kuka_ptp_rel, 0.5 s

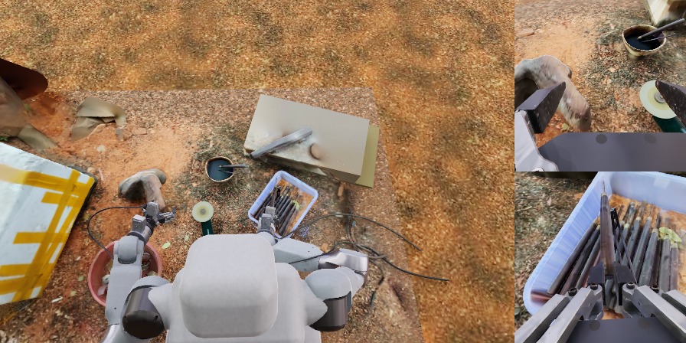R joints -44 62 -48 86 70 7 65, 418 -135 73, 67 -18 -72, -19 -98 7, 11. L joints 93 -63 -45 -106 -17 24 23, 420 330 229, 77 -22 -60, -28 -96 -1, 101. Camera -12 -34 1569, 39 -2 -92, -3 -100 1

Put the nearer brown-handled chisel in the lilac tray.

R: PTP_REL {A1 -1.66, A2 1.52, A3 2.15, A4 -2.80, A5 1.91, A6 3.96, A7 -1.40}
R: GRIP(0.0)
